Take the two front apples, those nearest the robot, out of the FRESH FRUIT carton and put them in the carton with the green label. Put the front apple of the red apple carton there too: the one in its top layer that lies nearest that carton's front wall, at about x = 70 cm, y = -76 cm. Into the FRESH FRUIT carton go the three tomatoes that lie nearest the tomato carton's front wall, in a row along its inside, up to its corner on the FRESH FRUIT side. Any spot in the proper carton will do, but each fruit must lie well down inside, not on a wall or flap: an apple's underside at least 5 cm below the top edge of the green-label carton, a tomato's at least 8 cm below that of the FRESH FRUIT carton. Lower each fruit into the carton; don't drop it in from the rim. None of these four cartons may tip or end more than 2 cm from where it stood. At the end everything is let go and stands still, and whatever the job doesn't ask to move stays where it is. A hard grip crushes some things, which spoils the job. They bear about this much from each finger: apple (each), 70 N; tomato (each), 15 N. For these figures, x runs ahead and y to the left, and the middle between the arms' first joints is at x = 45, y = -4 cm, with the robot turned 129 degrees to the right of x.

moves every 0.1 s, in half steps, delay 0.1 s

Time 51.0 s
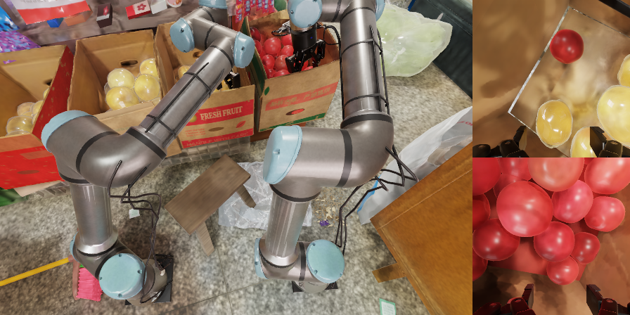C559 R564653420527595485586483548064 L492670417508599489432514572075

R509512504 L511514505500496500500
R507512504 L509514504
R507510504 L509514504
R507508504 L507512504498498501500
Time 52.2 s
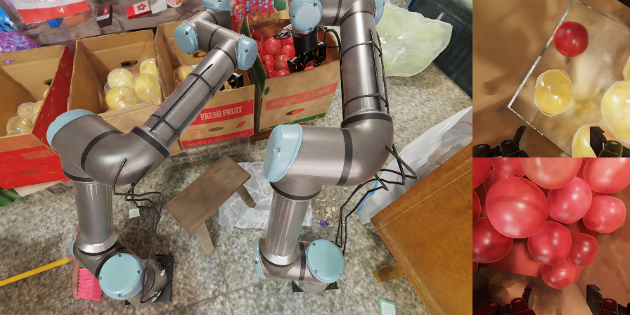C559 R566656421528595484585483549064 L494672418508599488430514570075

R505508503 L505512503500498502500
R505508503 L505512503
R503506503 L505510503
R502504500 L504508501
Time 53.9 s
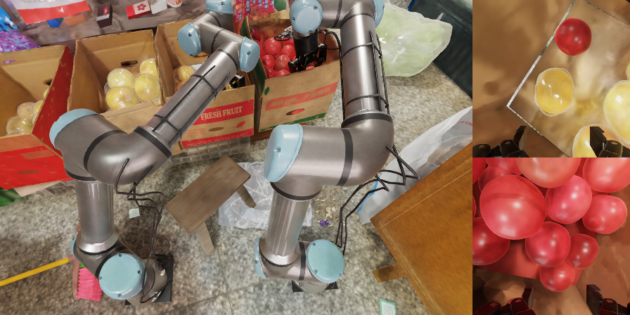C559 R567658421528595484585483549064 L495674418506599488429513569075

R512534494 L481534469488500516500
R512536494 L481534467488500516500
R512536494 L481536467488500516500
R512536494 L484538470491500512500
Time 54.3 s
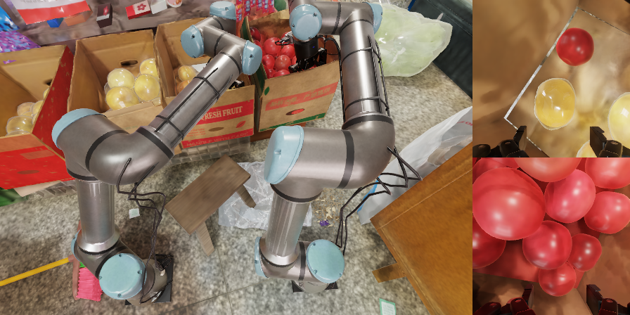C559 R568662421529594485585482549064 L493678415501599483428512569075

R512536494 L487542474491500510500
R512536494 L490544479494500507500
R510536494 L492542482
R510534494 L493540484
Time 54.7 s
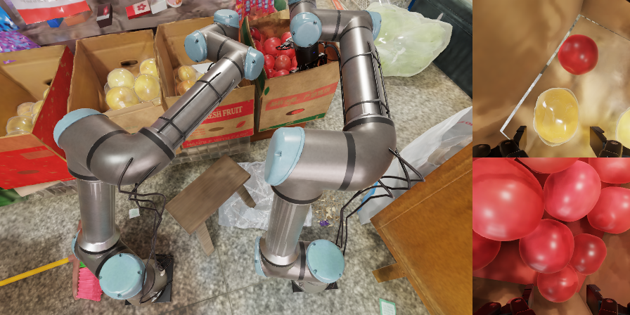C559 R569666420529594485585482549064 L492683412496598479428511568075

R510532494 L493536486
R510528494 L494532488
R507526496 L494528488500500502500
R507522496 L496526491
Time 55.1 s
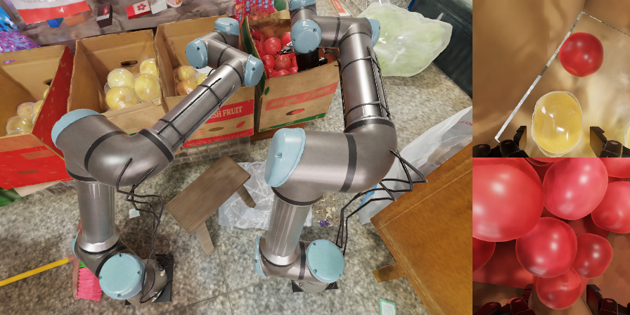C559 R571670419529594485585482549064 L491688410495598479428511568075

R507520497 L496522491
R505518497 L496520491
R505516497 L497516493
R505514497 L497514493
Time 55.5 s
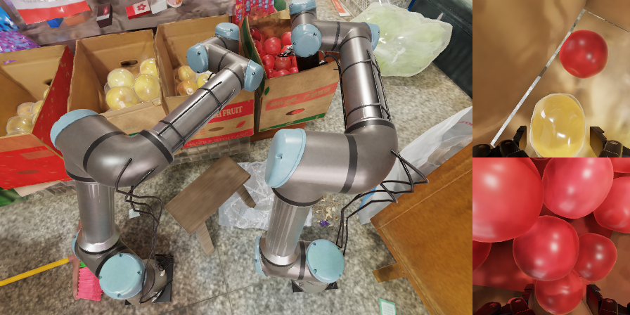C559 R571673419529594485585482549064 L491691409494598479428511568075

R504514499 L497512495
R504512499 L497510495
R502512499 L497510495
R502510499 L499510496
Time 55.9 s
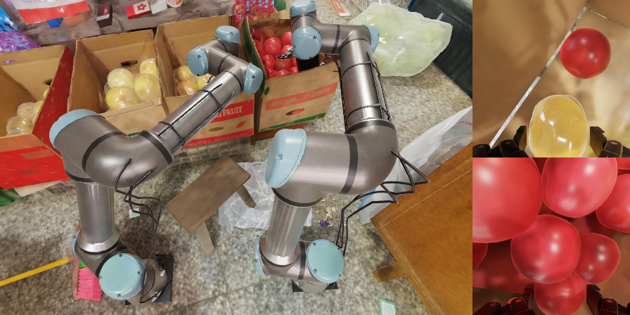C559 R572674419529594485585482549064 L490693409494597478428511568075

R502510499 L499508496
R502508499 L499508496
R502508499 L499506496
R502508499 L499506498
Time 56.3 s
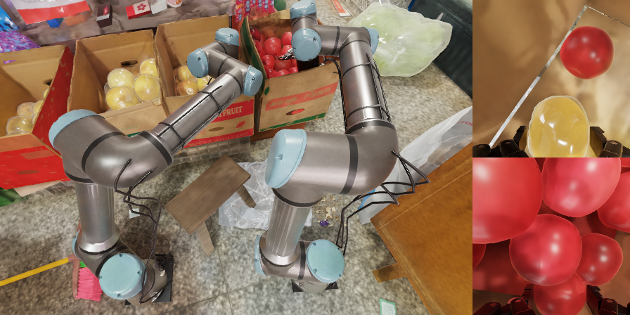C559 R572675419529594485585482549064 L490695408494598479428511568075

R502508499 L499504498
R502508499 L499504498
R502506499 L499504498
R502506499 L499504496
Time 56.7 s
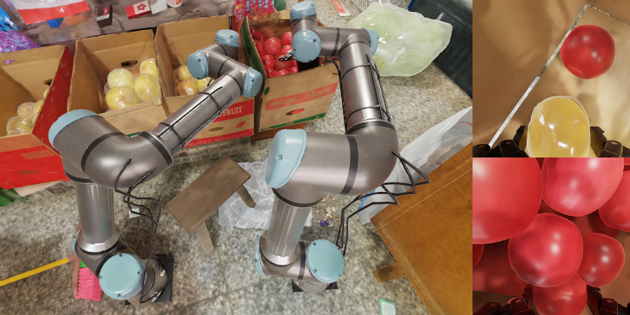C559 R572676418529594485585482549064 L490696408494598479428511568075

R502506499 L499504496
R502506500 L499504496
R502508500 L499504498
R502506500 L499504498
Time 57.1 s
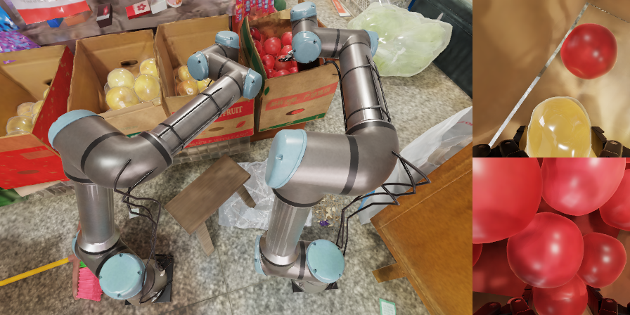C559 R573677418529594485585482549064 L490697408494598479428511568075

R502506500
R500504500
hold
hold
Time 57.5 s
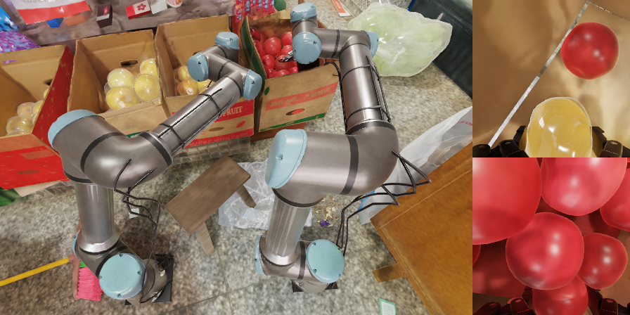C559 R573677418529594485585482549064 L490697408494598479428511568075

hold
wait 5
R500500500498498500491 L500502500498500501460
R500500500498498500491 L500502500498500501460
R500500500498498500491 L500502500498500501460
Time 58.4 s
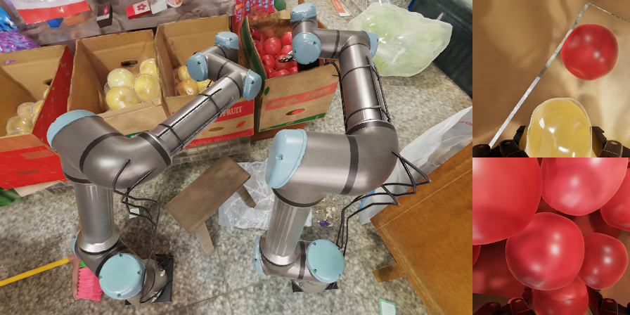C559 R573677418529594484585482550064 L490697407494598479428511568075

hold
R500500500500500500495 L500504500500500500460
L500502500500500500460
L500502500500500500460
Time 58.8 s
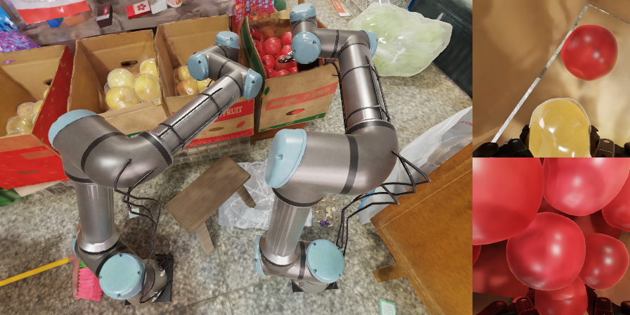C559 R573677418529594484585482550056 L490697407494597478428511568065

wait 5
R498490500 L500490500
R496478499 L498478501500502498490
R496468499 L498466501
R494458501 L498454501502504499490
R494456501 L495448503
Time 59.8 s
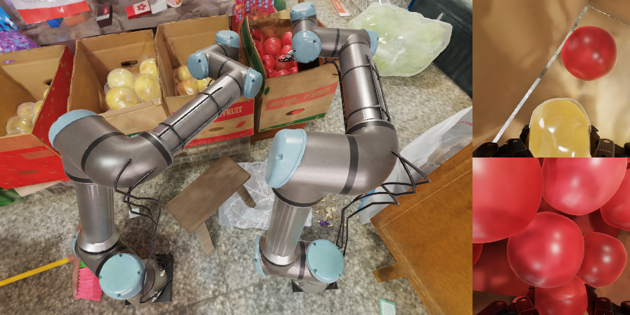C559 R573676418529594484585482550056 L490696407494597478428511568065

R491454502 L495444503502504499490
R491454502 L495442503502504499490
R491454502 L495444503503504497490
R487458501 L489444502503508497490
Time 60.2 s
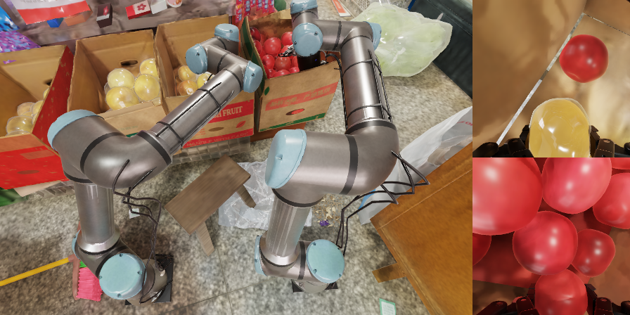C559 R572671418529594484585482550056 L490690408494597478429511570065

R484460498500502502500 L485446501503512495490
R480462497 L482446498504516493490
R476462496 L478446497504518493490
R476462496 L478446497504518491490
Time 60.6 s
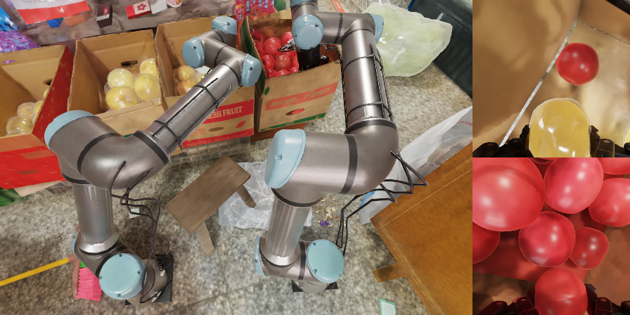C559 R570666418529594484585482549056 L489684408495598479432512573065

R474464496499502504500 L478446499504518491490
R474464496 L476448498504518491490
R473466494 L476448498506520491490
R473466494 L474448496506520491490
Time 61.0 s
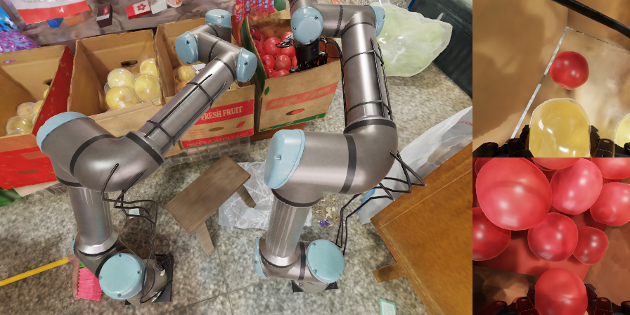C559 R567661417528595484586483549056 L486679408497598481439513578065

R471466493500502502500 L474448496506520491490
R471466493 L474448496506522491490
R470468495499502504500 L474450496504522491490
R470468495 L474450496504522491490
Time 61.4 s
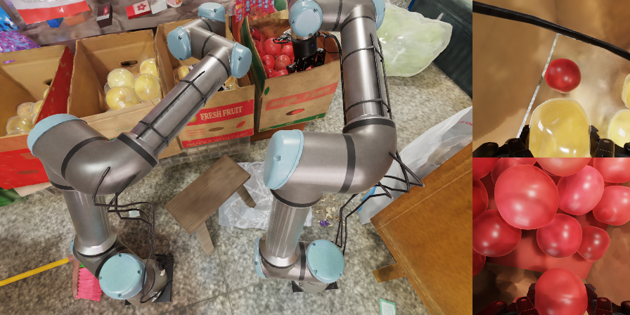C559 R564657417527595484586484548056 L483674407499598483446514583065

R470468495501502504500 L474450496504520491490
R468468495 L474448496506520491490
R468468495501502504500 L474448496506520491490
R468468495 L474448496506520491490
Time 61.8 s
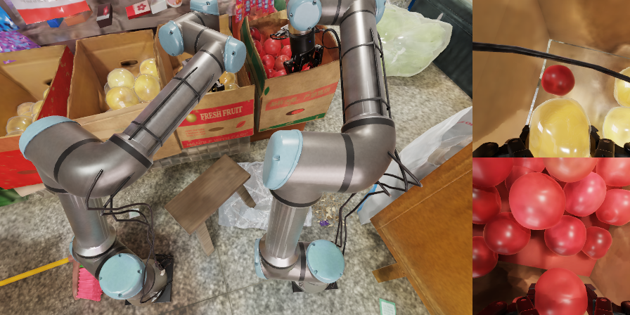C559 R561654416525595484587485547056 L480669407501599484454514588065

R470468495501502504500 L474448496506522491490
R470468495501502504500 L474448496504522491490
R468468495503504505500 L474450496504522491490
R468468495503504507500 L474450496504522491490
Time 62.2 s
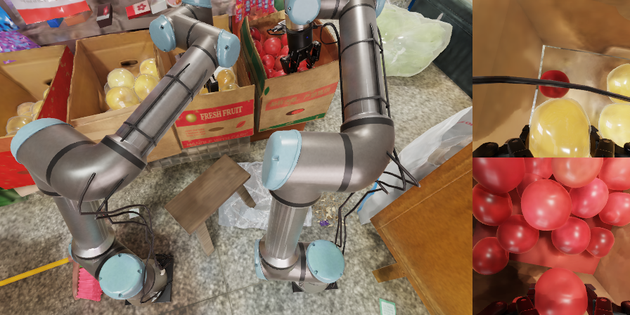C559 R557650415523596484588487546056 L478663407503599486462514592065

R468468495503504507500 L472450496506522491490
R468468495503504507500 L472450496506522491490
R468468495503504507500 L472450496506522491490
R468468495503504507500 L472450496506522491490
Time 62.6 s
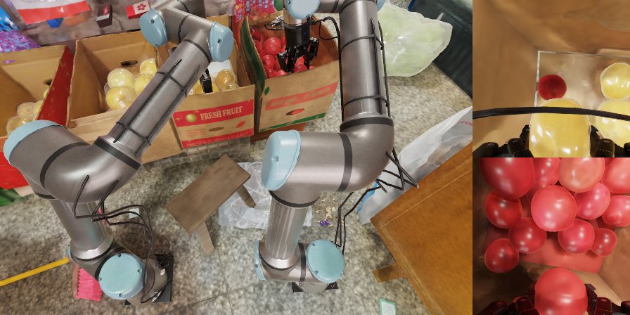C559 R553646414520597485589488544056 L475658406505599487471514595065

R468468497503504507500 L470450495506522491490
R466468496504504509500 L471450493506522491490
R466470496504504509500 L471452493506522493490
R466470496504504509500 L471452493506522493490
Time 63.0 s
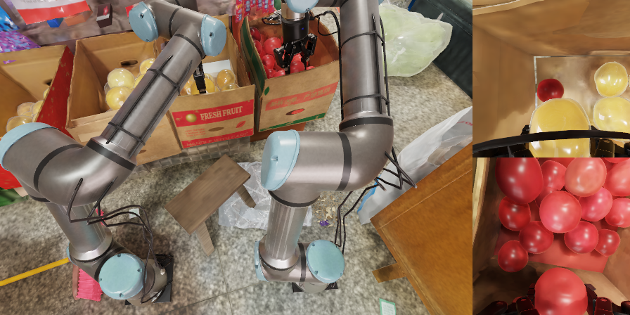C559 R550642414517598486590491542056 L471653406507599489481513597065

R466470496504504509500 L471452493506522493490
R466470496506504510500 L469452493508522494490
R466470498506504512500 L469452493508522494490
R466470498506506512500 L467454492508524494490
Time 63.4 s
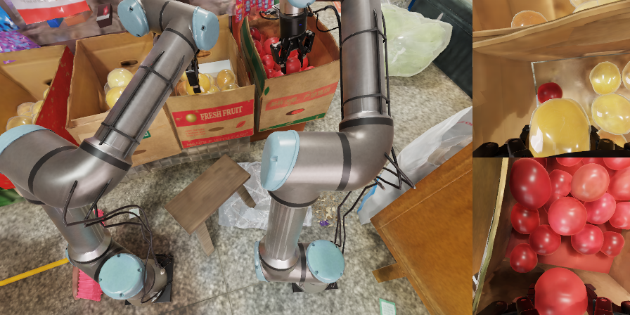C559 R546639413513598487591493541056 L468648405509599490490511599065

R466468496506506512500 L467454492508524494490
R466468496506506512500 L467454492508524494490
R466468496507506512500 L467454492508524494490
R466468496507506512500 L467454492507524496490
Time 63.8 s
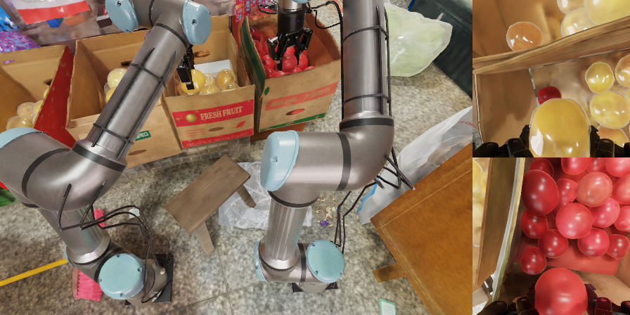C559 R542635413508599489592497538056 L465644405510599492500509600065

R464468496507506512500 L467454492507524496490
R464468496507506512500 L465456492507524496490
R464468496509506512500 L465456492507524496490
R464468496509506514500 L465456492509524496490
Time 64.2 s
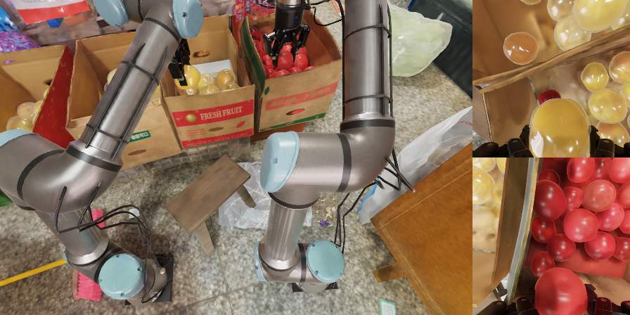C559 R538632413502600492593501536056 L461639404511599493510506599065

R464468498509506514500 L465456492509524496490
R466468498509506514500 L465456492509524496490
R466468498509506514500 L463456491509524496490
R466468498509508514500 L463458491509524496490
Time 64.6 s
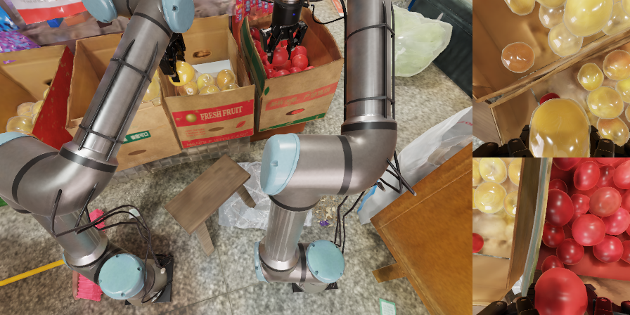C559 R533629413496600496594505533056 L457634403512599495520503598065

R466468498509508512500 L463458491509524496490
R466466498509508512500 L463458491507524496490
R466466498509508512500 L465456490507524496490
R466466498509506514500 L465456490507524496490
